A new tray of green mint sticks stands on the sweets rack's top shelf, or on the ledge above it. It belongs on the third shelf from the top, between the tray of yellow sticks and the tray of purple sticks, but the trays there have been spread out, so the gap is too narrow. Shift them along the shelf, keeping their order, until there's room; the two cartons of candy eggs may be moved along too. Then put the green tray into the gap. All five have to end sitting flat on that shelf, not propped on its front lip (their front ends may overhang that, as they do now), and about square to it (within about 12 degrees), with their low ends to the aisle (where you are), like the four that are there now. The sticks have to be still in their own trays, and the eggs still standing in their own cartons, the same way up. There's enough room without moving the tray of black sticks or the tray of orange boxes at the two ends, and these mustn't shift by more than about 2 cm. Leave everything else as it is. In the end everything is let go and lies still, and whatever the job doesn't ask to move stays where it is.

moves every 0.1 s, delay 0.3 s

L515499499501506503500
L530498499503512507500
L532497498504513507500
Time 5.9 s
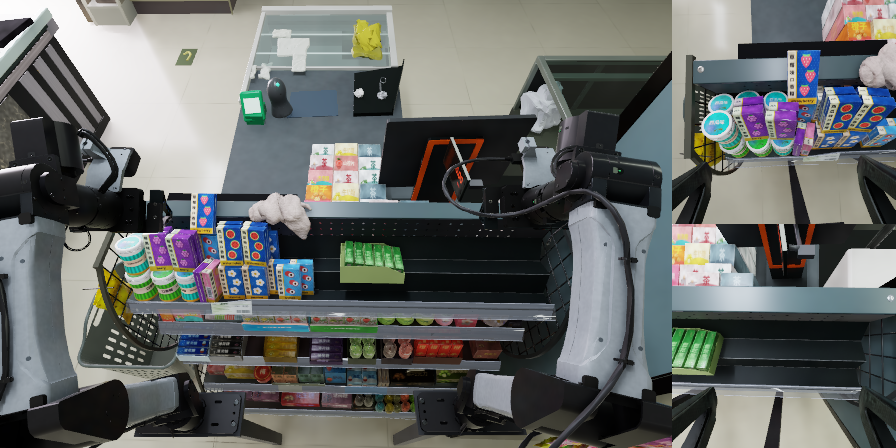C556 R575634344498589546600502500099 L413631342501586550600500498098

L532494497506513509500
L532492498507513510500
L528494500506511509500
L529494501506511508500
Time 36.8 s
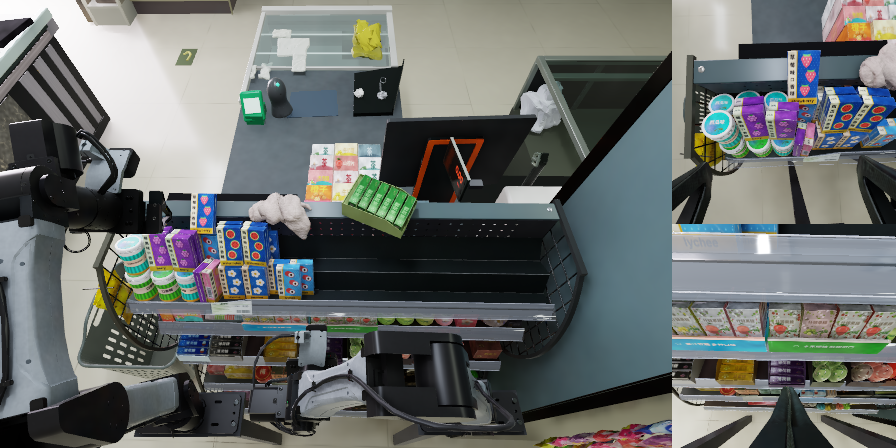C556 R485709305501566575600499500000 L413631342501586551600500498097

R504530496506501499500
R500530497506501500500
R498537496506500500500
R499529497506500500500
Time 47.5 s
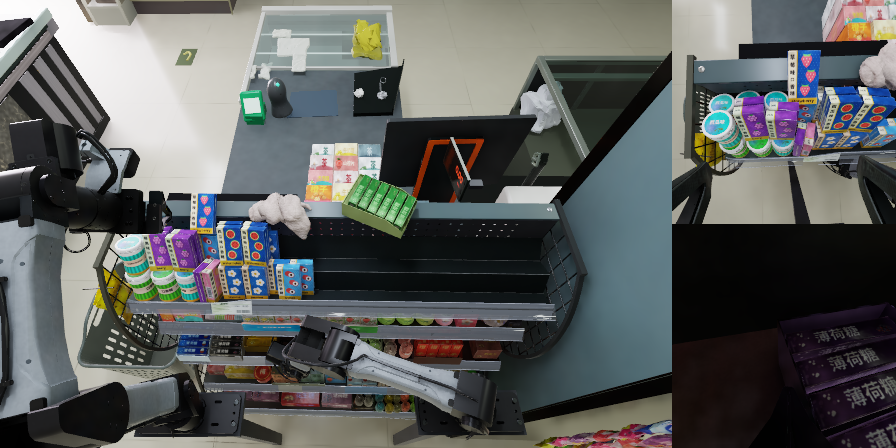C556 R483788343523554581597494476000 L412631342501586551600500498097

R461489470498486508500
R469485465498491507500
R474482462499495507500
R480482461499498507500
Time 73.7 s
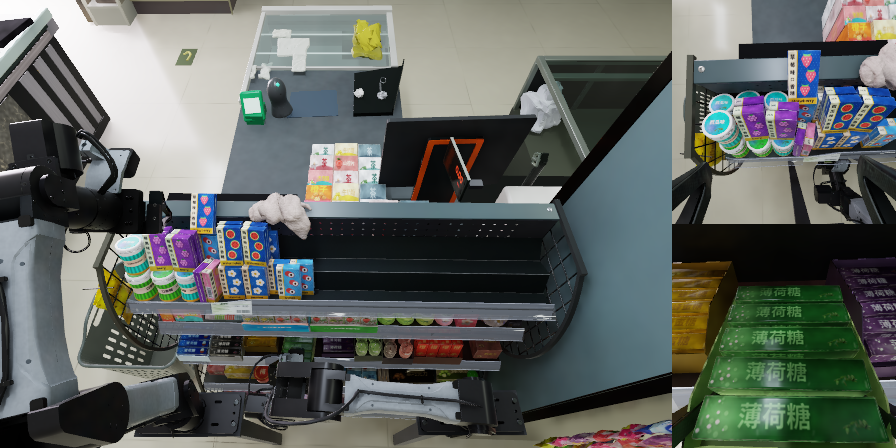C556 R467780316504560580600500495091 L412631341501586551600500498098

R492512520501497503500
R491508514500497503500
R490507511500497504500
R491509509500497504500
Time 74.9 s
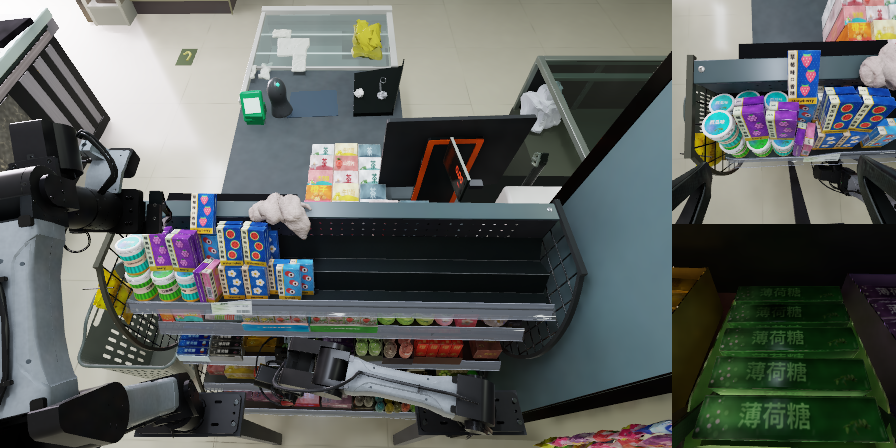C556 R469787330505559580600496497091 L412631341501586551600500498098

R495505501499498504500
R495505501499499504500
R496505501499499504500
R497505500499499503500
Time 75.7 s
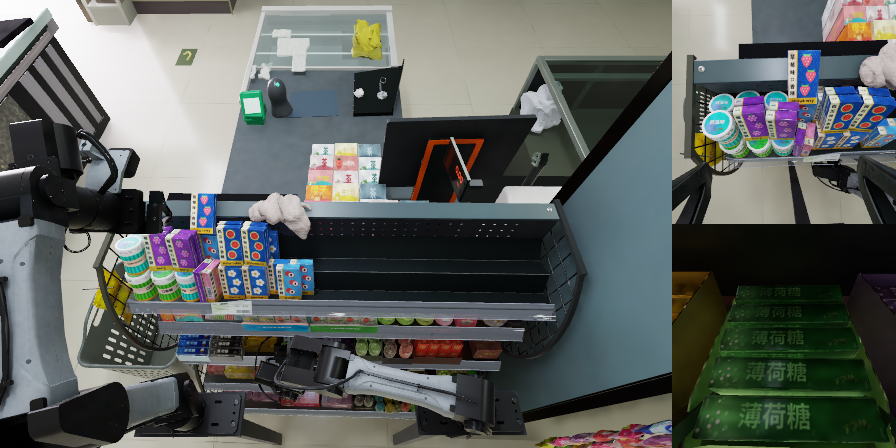C556 R467788332503559581600499497091 L412631341501586551600500498098

R500502498
R500502498
R500502498
R500502498
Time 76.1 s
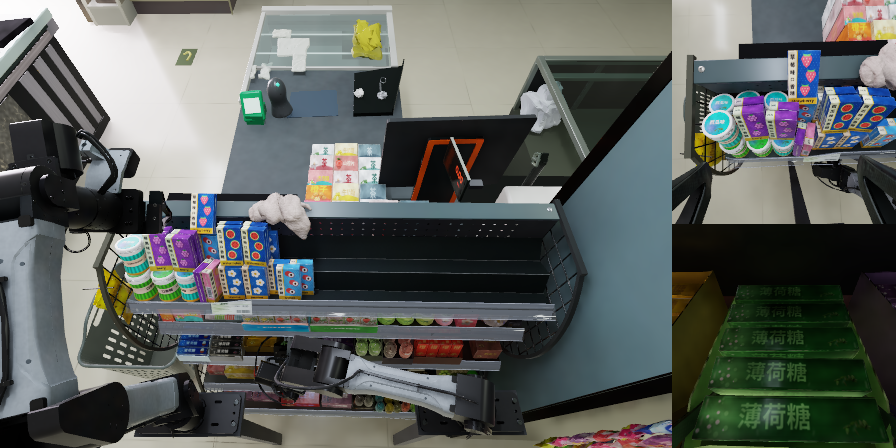C556 R467789332502559581600500498091 L412631341501586551600500498098

R500502499
R500502499
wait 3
R501501499499500499514
R501501499500500499508
R501500498500500500506
R503498500
R501493496
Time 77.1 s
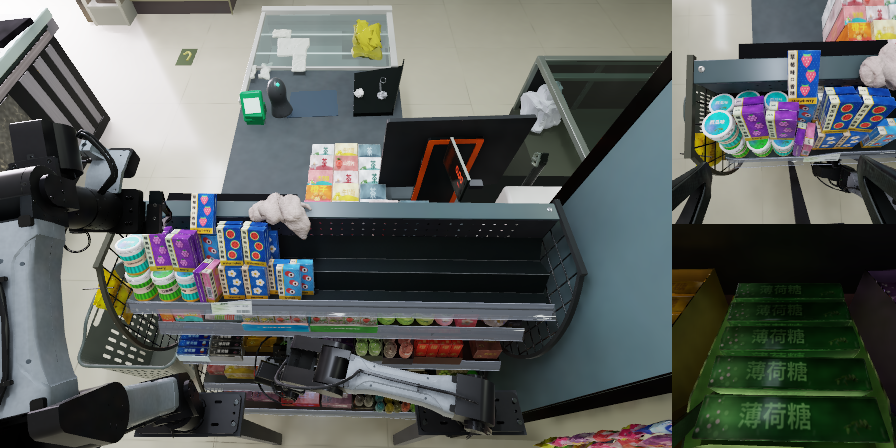C556 R467789332501560580600500498095 L412631341501586551600500498098

R500489491
R500485486
R499481482
R497477480
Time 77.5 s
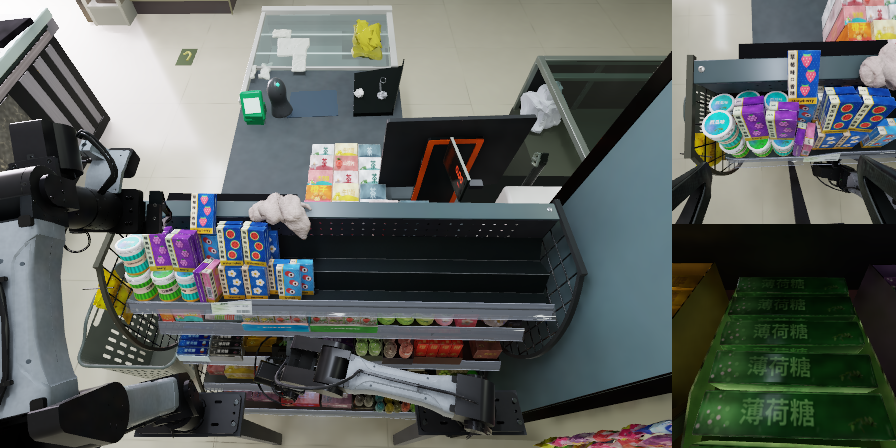C556 R466790331501561579600500499098 L412631341501586551600500498098

R496475480
R496472478
R495470476502502502500
R497464470502502502500
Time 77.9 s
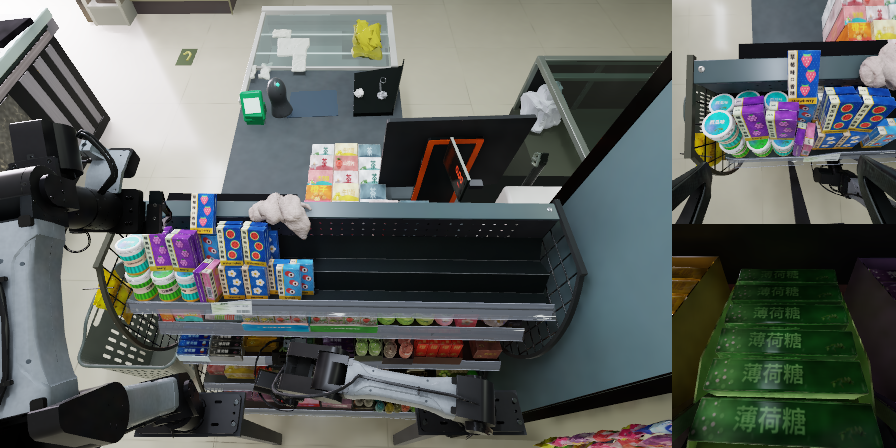C556 R467788326501561580600499499098 L412631341501586551600500498098

R498458465503503503500
R501451461503503504500
R502447459504504505500
R502457474504504504500
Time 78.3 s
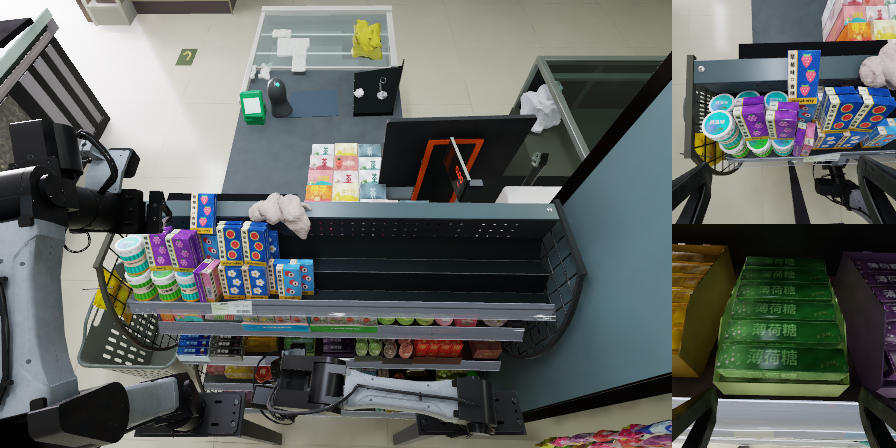C556 R468784316501562579600497501098 L412631341501586551600500498098

R500470490504505504500
R501480502504504503500
R503484507504504502500
R500484506504503502500
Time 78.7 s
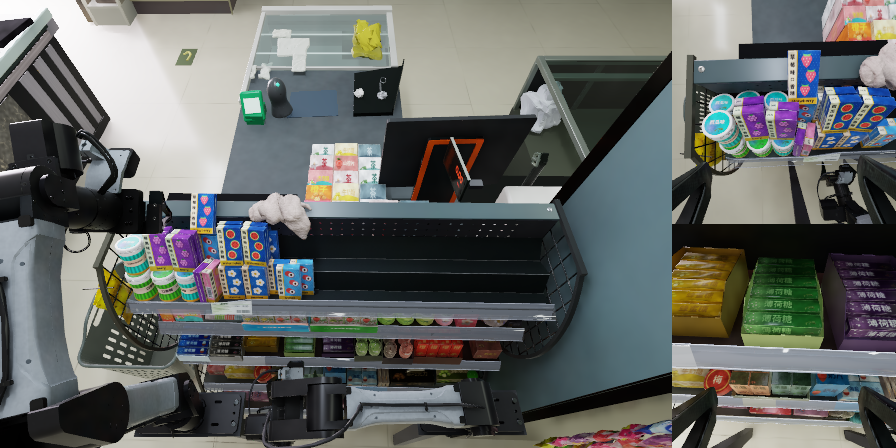C556 R468774303499562578600498502098 L412631341501586551600500498098

R498483506504503502500
R497484505504502502500
R495485505504501502500
R496491503503500502500
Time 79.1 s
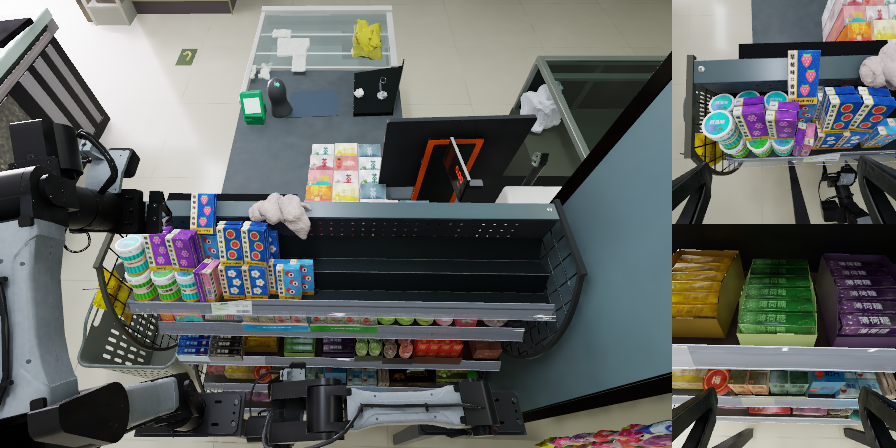C556 R470774303501562579600498500098 L412631341501586551600500498098

R499496502
hold
hold
R498501500
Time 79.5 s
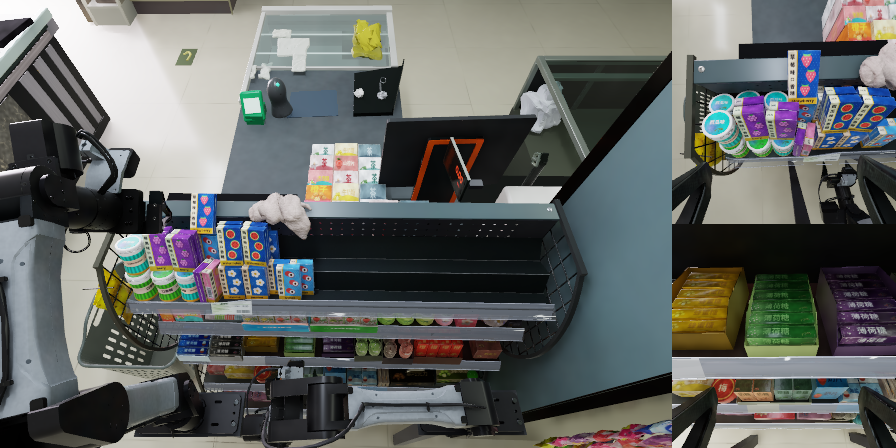C556 R468770304501560580600500498098 L412631341501586551600500498098

R498501499
R499501499
R499501499
hold
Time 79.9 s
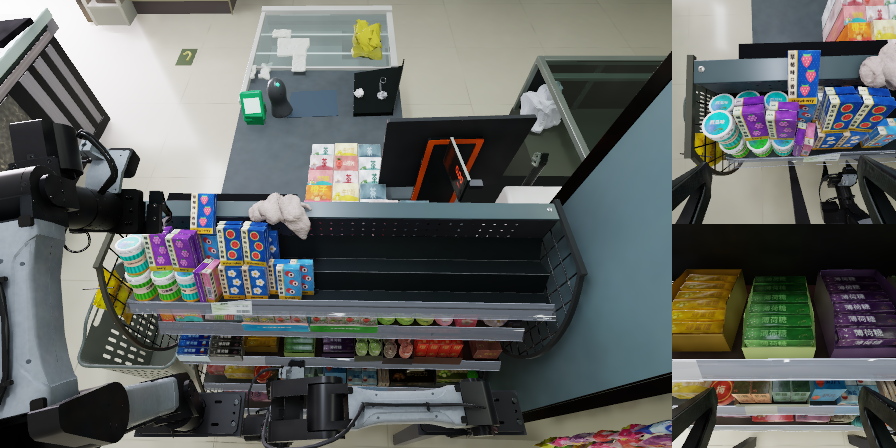C556 R469769304501559581600500498098 L412631341501586551600500498098

hold
hold
hold
hold
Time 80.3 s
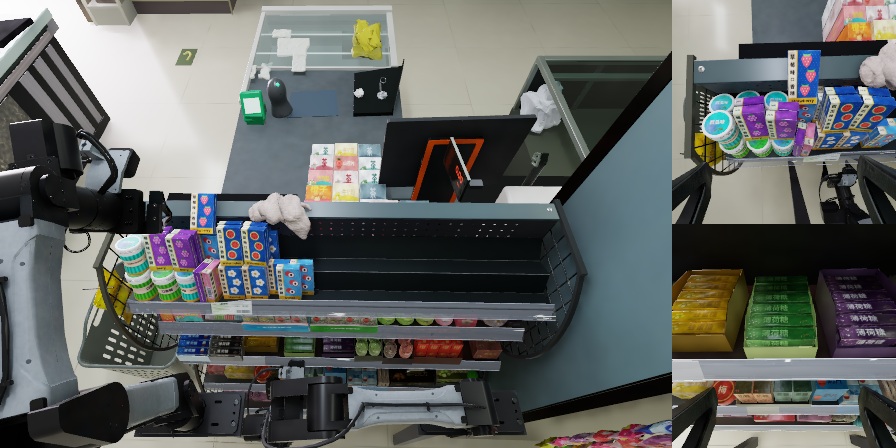C556 R469769304501559581600501498098 L412631341501586551600500498098

hold
hold
hold
hold
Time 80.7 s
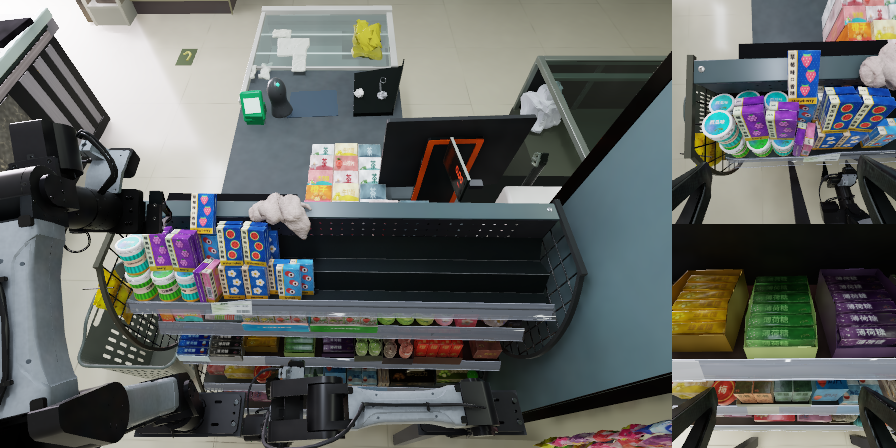C556 R468769304501559581600501498098 L412631341501586551600500498098

hold
hold
hold
hold
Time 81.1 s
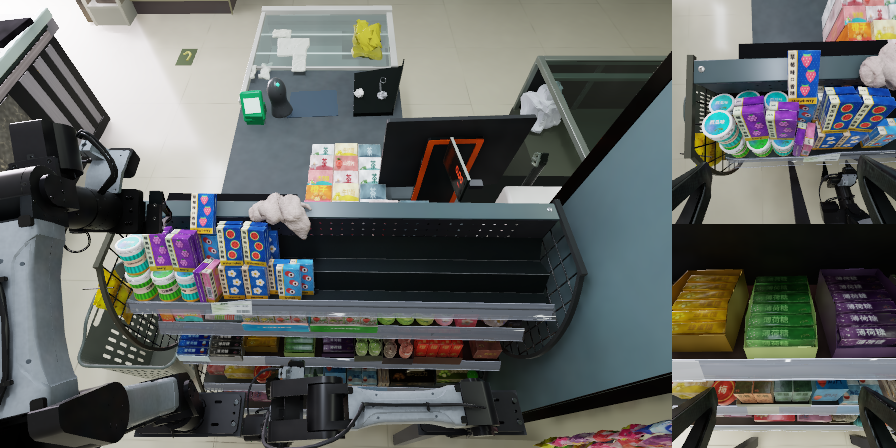C556 R468769304501559581600501498098 L412631341501586551600500498098

done
